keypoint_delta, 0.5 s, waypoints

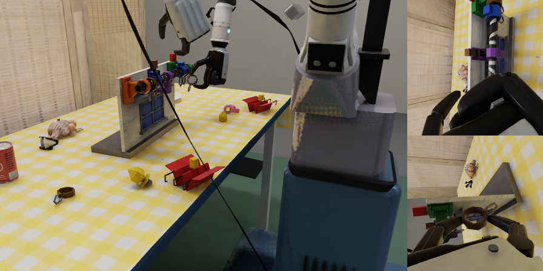R -34 245 1171, -86 34 -37, 28 94 20, 33, tips -7 73 134, -6 128 140, -14 89 85, -32 88 81, -51 93 79. L -83 99 901, -55 67 50, 66 72 -23, 39, tips 13 65 135, 15 126 141, 20 86 84, 37 87 77, 55 94 72. Camera 391, 0 35 93, 100 0 0

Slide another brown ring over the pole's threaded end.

R507435459506579604498513576t500500500i500500500m500500500l500500500 L500500500503503499496496502t500500500i500500500l500500500
